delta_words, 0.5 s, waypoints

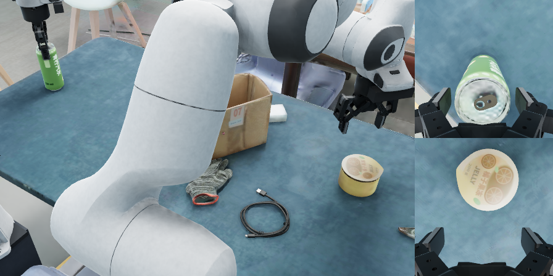R 367 660 838, 0 100 0, -97 0 -23, 85. L -496 663 1222, 0 100 0, 32 0 -95, 72. Camera 796, 0 64 77, 100 0 0

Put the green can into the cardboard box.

R right 0 tipaway 0 open 1 L left 1 up 20 tipaway 0 close 47
